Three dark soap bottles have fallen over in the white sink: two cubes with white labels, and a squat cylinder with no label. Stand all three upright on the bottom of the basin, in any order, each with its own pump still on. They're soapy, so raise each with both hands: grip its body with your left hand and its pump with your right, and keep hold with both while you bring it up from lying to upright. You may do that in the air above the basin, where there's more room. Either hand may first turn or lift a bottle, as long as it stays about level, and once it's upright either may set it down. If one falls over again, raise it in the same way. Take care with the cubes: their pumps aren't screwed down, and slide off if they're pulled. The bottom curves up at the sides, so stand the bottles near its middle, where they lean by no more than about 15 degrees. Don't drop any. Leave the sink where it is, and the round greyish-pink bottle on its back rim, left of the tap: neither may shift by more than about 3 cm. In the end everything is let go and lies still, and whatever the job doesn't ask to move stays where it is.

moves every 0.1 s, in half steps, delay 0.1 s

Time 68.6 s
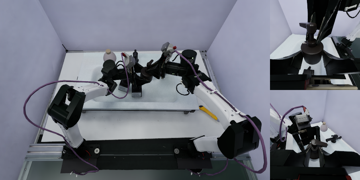C561 R516640359409514539540506591026 L520653358599486505504494400068

R498504494 L502506490
R499502496 L502502493
L503502495
L503500495
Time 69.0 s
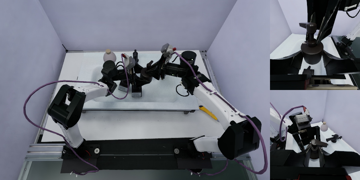C561 R516640358409514539540505592026 L519654357599487505504495400068

L503500495
L502500496
L502500496
L502500496
L503500497
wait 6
R500498497500500500523
R502498499500500500523
R504498499500500500518
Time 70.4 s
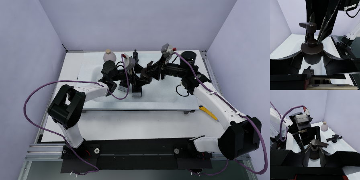C561 R516640357408514538539506592039 L520654356599486503503496400068

R508498504 L492500509
R503494513503508503500 L489500515498494501490
R498490520502508509500 L490500513
R495500519499508508500 L493500511
